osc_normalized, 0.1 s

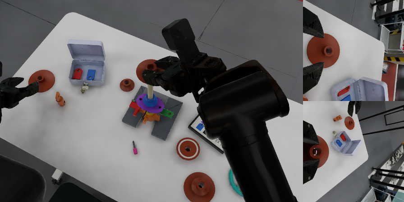R 523 -9 320, 26 71 -65, 94 -34 -1, 30. L 409 422 67, 74 20 -64, 25 -97 -1, 51. Camera 157 -213 954, 40 22 -89, 49 -87 0

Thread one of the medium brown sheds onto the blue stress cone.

[0.000, -0.002, -0.046, 0.000, 0.000, 0.000, 0.65, 0.000, 0.000, 0.000, 0.000, 0.000, 0.000, -0.08]
